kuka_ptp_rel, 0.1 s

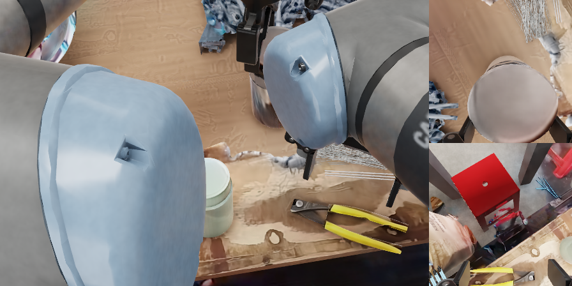R joints -51 -108 -89 -85 103 229, 476 -11 202, -28 6 -96, 20 98 0, 88. L joints -93 -129 -68 -73 90 92, 735 131 131, 0 0 -100, -100 9 0, 84. Camera 139 31 743, 56 17 -81, 22 -97 -6

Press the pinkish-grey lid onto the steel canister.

L: PTP_REL {A1 0.00, A2 -0.19, A3 -0.23, A4 0.42, A5 0.00, A6 0.00}
L: GRIP(43.7)
